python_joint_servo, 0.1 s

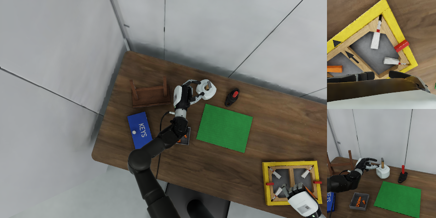R joints 12 -70 20 -35 -79 -12 -11, 276 -242 92, 28 7 -96, 26 95 15, 26, tips -54 129 170, -51 174 167, -38 120 98, -57 127 97, -78 130 93. L joints -49 48 -74 14 -72 -3 45, 604 255 118, 56 -83 -3, 83 55 7, 37, tips 63 122 172, 58 181 164, 42 123 105, 60 125 99, 80 126 100. Camera 303 350 1218, 14 4 -99, 27 -96 0
right.servo_j([0.202, -1.222, 0.350, -0.612, -1.371, -0.203, -0.186])
right.gripper.move(0.026)
right.move_thumb(-0.054, 0.129, 0.170)
right.move_index(-0.051, 0.174, 0.167)
right.move_middle(-0.038, 0.120, 0.098)
right.move_ring(-0.057, 0.127, 0.097)
right.move_little(-0.078, 0.130, 0.093)
left.servo_j([-0.862, 0.838, -1.290, 0.236, -1.256, -0.055, 0.779])
left.gripper.move(0.037)
left.move_thumb(0.063, 0.122, 0.172)
left.move_index(0.058, 0.181, 0.164)
left.move_middle(0.042, 0.123, 0.105)
left.move_ring(0.060, 0.125, 0.099)
left.move_little(0.080, 0.126, 0.100)

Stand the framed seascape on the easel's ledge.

right.servo_j([0.069, -1.307, 0.435, -0.448, -1.388, -0.324, -0.399])
right.gripper.move(0.034)
left.gripper.move(0.040)
left.move_thumb(0.063, 0.123, 0.172)
